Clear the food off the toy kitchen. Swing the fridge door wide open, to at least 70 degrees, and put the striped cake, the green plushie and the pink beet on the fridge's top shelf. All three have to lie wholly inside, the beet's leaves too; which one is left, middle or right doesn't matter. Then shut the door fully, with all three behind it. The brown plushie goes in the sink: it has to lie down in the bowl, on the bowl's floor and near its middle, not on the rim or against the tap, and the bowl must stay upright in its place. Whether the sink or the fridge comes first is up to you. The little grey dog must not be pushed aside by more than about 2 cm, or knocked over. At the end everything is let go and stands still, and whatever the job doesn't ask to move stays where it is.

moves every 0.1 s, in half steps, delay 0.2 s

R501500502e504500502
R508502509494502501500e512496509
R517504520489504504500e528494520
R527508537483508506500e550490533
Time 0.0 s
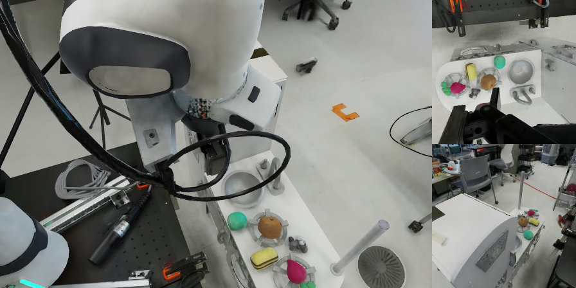C552 R494607334491596526464472589089e385517294

R542512554475510508500e573488547
R554518570468512510500e594488560
R561526589464512510500e615492571
R561538610462514511500e632500579
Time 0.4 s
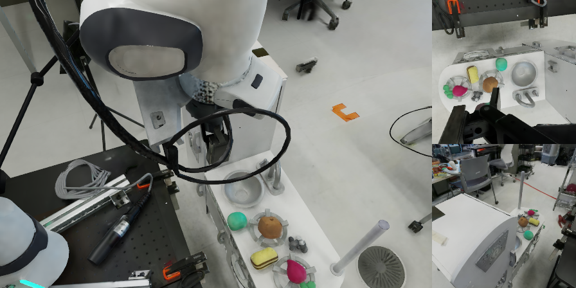C552 R496608341489598519468479592089e391516299

R559548633462514511500e645510586
R552560656463516513500e655522591
R538568676468516512500e661536592
R523574694472518515500e665552592
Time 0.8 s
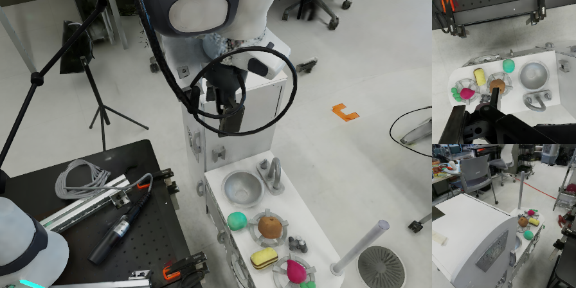C552 R501614358487599505473492596089e403516307

R505578707476518514500e664566590
R492576715483522515500e661580585
R478570719490524518500e655594579
R467560716495528519500e648606572
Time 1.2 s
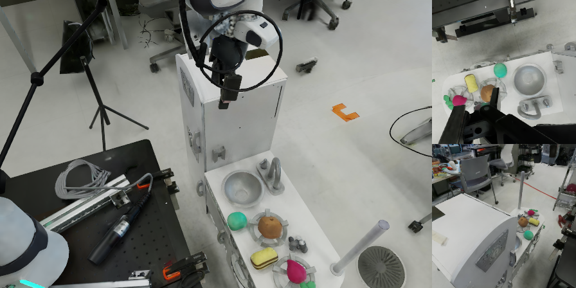C552 R499627391481598493481504598089e425523321

R458546710499532522500e638614566
R456532699503538524500e628620558
R459516684507542526500e614624550
R464502666509544530500e603624543
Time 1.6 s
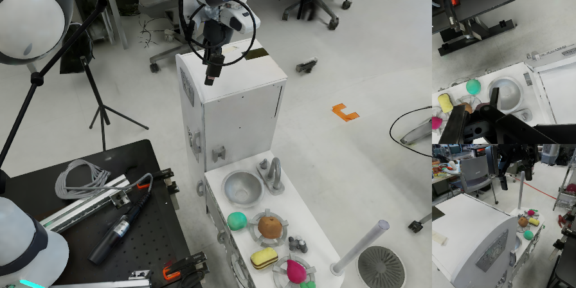C552 R490636424473596495494503600089e443535331

R474492646508544533500e590622537
R485484626506544534500e578618533
R494480606505544532500e566612528
R503478587504540530500e554600524
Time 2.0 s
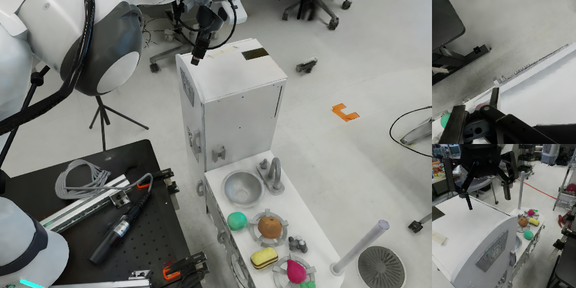C552 R482637447461592507514498599089e455549337

R507480566503536528500e544586518
R512482547500528523500e533570515
R510486529499520517500e522552513
R508490514497512511500e512534512
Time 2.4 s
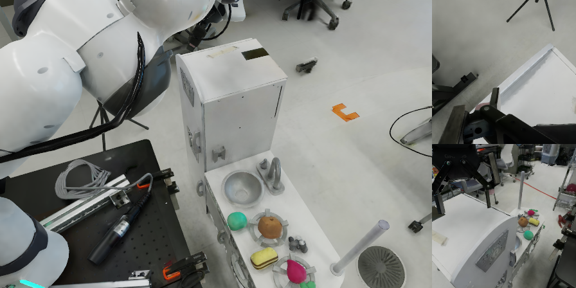C552 R481635458453587517530497595089e461559339

R507492503495506508500
R505492497495502503500
R504492495
R502492496
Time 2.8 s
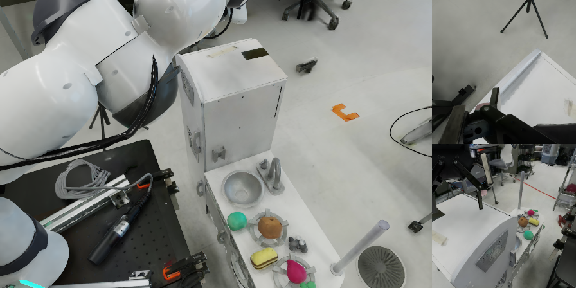C552 R482634461449584521536498593089e463564340

R502494496
R504494495
R504494495
R504496495
R504496495
R504496495
R504496495
R502496496
R503496498
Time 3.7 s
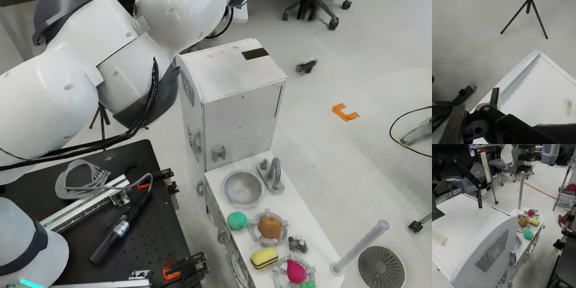C552 R482634461449584521536498593089e463564340

hold
hold
hold
hold
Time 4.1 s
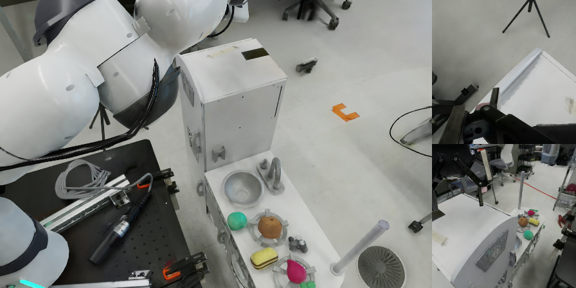C552 R483633460449584520536500593089e463565340

hold
hold
hold
hold
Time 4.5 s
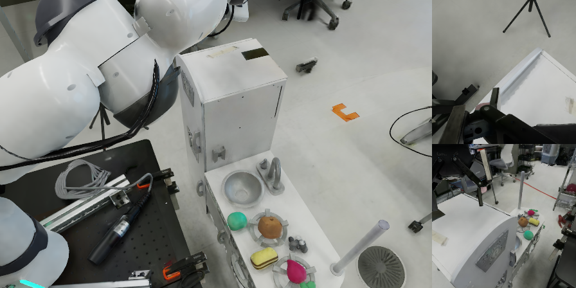C552 R483633461449584519536500593089e463565341

hold
hold
R499518498500500500460
R497536499500500500460
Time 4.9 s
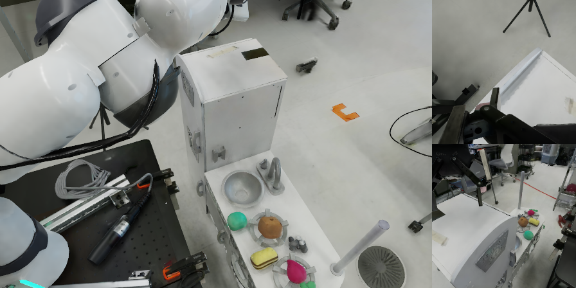C552 R483633461449584519536500593089e463566341

R496556498500500500460
R497570499500500500460
R498578501502502499460
R498580504503502498460
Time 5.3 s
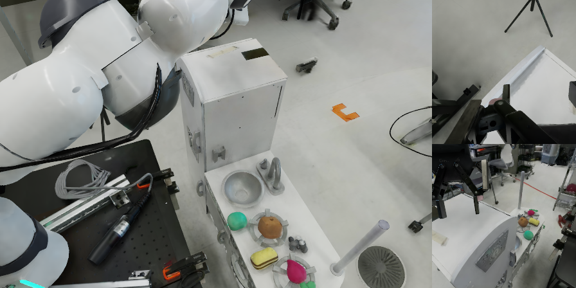C552 R482637460448584518536502593062e464567341

R497578502505500497460
R496576500504498495462
R488564496504498495471
R480552491504498495480
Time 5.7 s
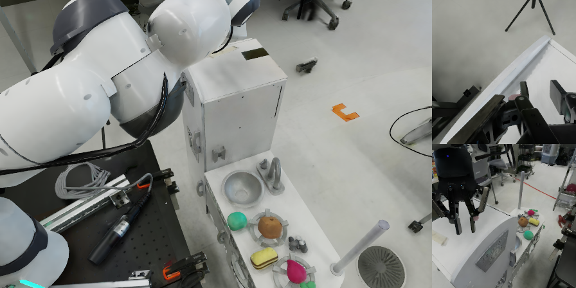C552 R482649460448583518537503593020e465572342

R466534483505498497490
R457518475506498499500
R445508463507496503500
R433500451508494505500
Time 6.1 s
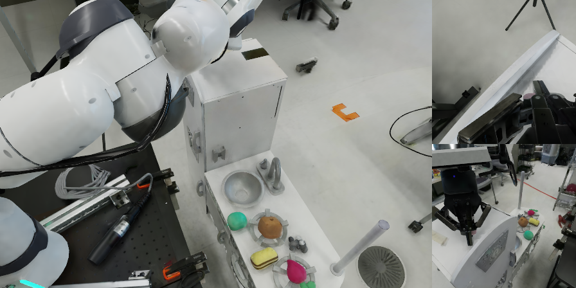C552 R478656460447583518536503593000e467573340

R423496450508492509500
R408498448508490514500
R392498453508488516500
R384500462507486519500
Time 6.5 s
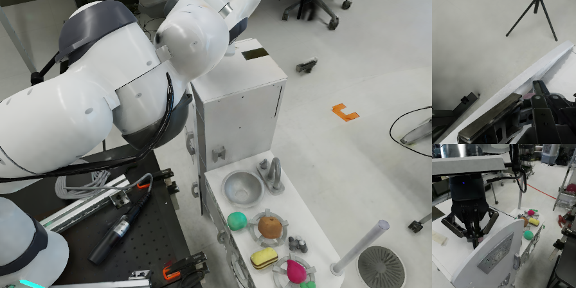C552 R471657458444581520535500594000e468572336

R381500476508486521500
R380500490509488523500
R388498507509490523500
R394498522510492524500
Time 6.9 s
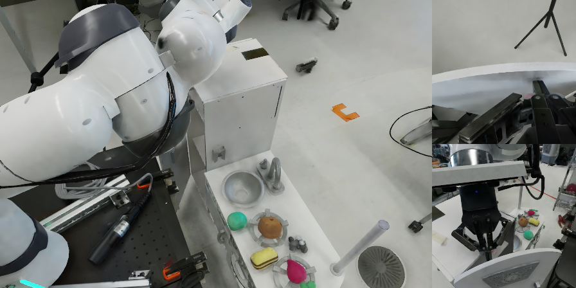C552 R459658455438576518529502596000e469572333

R412496528511494522500
R427496530510494520500
R449494524508498514500
R469492519508500509500
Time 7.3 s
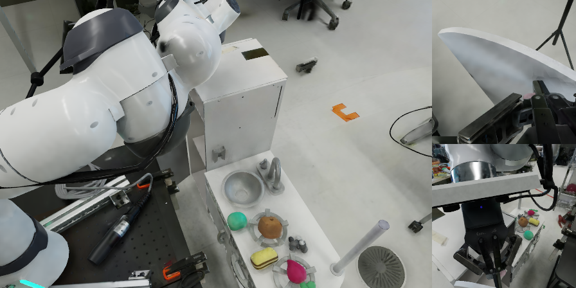C552 R447658457431570516525503597000e470574335

R489480504508500505500
R499470491506500499500
R505460478504500495500
R509452464503498493500
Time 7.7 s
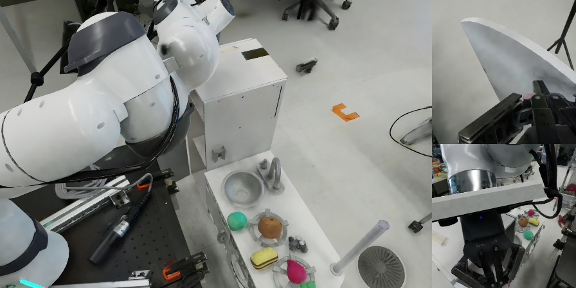C552 R444658458429569515524503597000e469575335

R508456458502498492500
R504464453499496491500
R500476458498498492500
R496486465499498494500
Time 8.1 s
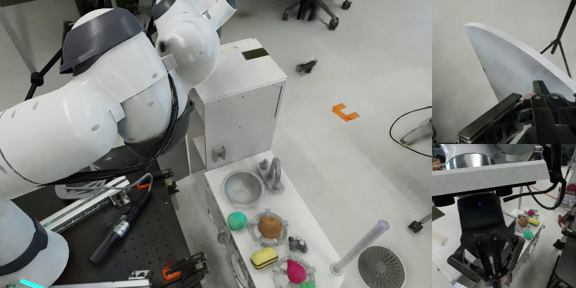C552 R446653457431570517524500597000e469572334

R491492470
R492496475
R493496476
R496496477
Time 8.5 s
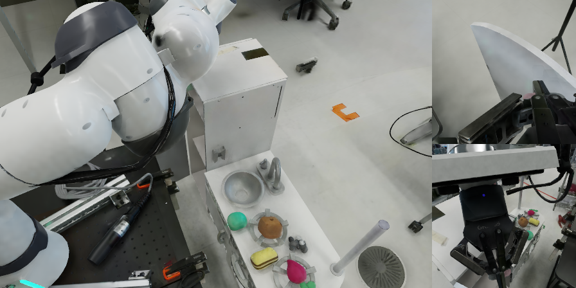C552 R446651456432571516523500597000e469570332

R497494479
R497494479
R497494479
R497494479
R497494479
R496494481
R495496487
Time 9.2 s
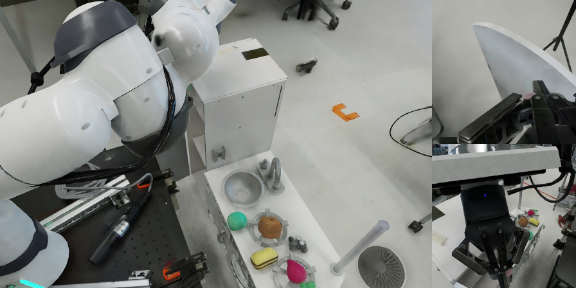C552 R447651455432572515523501597000e469569331

R494498494
R496502500
R498504504
R499504505
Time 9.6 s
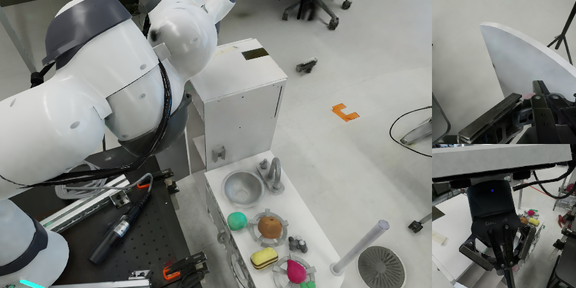C552 R446650452433572515523501597000e469567330

R500504507
R500504507
R500504507
R500504507
R500504507
R500504507
R501504506
R500504504
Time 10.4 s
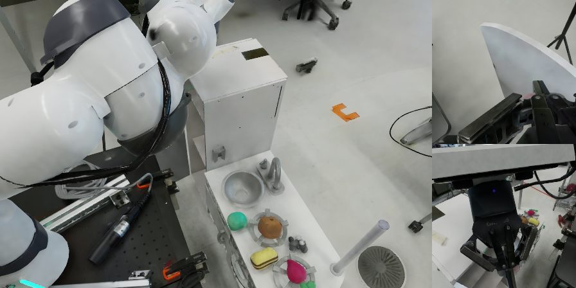C552 R446650452433572515523501597000e469566329

R500504504
R500502504
R500502504
R511498487498498497540
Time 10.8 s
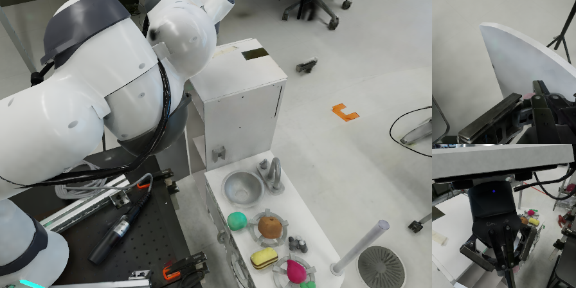C552 R446651452433572516523500597000e469566329

R522496470498498492540
R548490432495496484540
R567484399494494475540
R589484369492490467540
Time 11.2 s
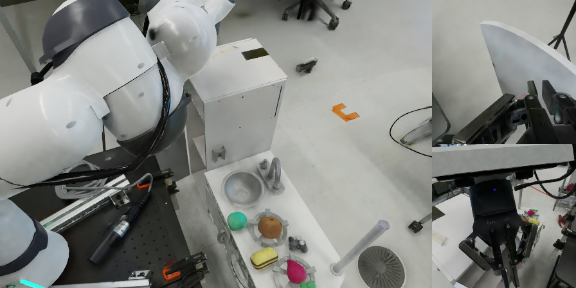C552 R447650451433573516523500597017e468565328

R598486352489488462540
R603496345488486461540
R603504345488486461540
R604518351489486462532
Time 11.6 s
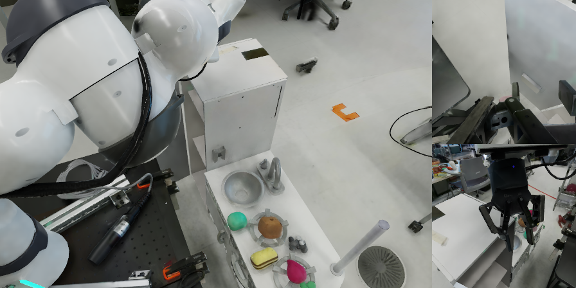C552 R463649433444582513521499598056e466555316

R605526356490486464524
R608538365492486467515
R611546377495486468506
R616556386495486468500
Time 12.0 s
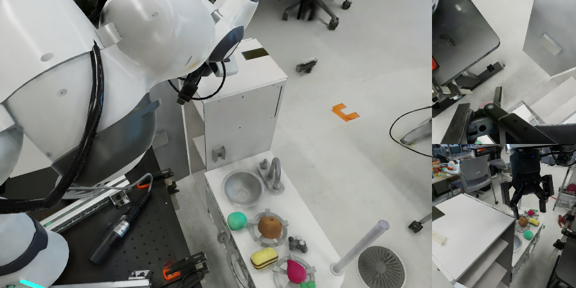C552 R479652411457590507516500599089e462547305

R617562392496486470500
R616566398497486472500
R615568400499486471500
R614574406500486472500
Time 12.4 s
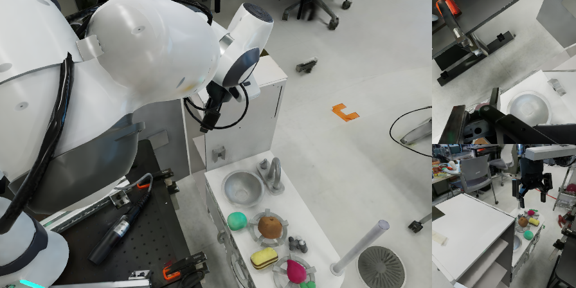C552 R496662392469595503512501599089e460546299

R614582410498486473500
R610592420499486475500
R607602429500486477500
R603614443502486480500
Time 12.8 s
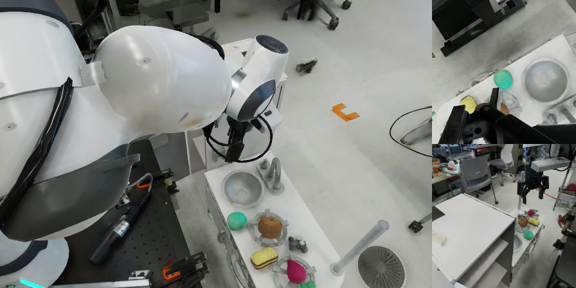C552 R513673375482598500508502600089e462548294

R604626452503486482500
R602638464502486485500
R601648474503486486500
R594652486503488489500
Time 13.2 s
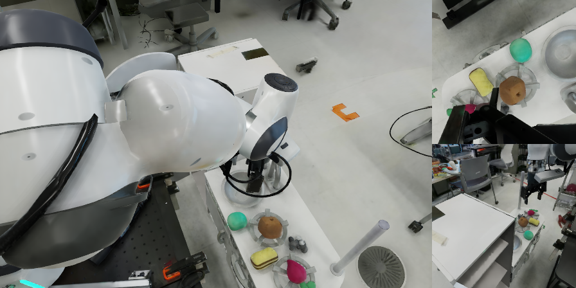C552 R527688361492600499504501600089e466555292

R589652493503488489500
R576638503502490492500
R565624507502490492500
R551600516500490493500
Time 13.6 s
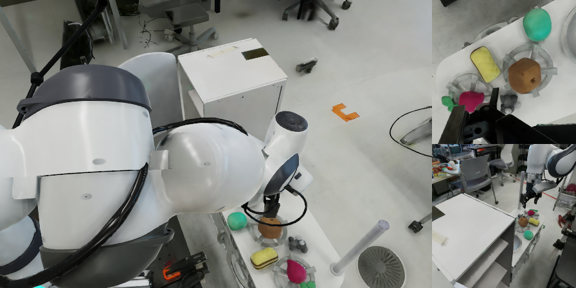C552 R538706354496600499500501600089e472567291

R541580517500492493500
R528556523500494496500
R519540524500494496500
R512530523499494498500
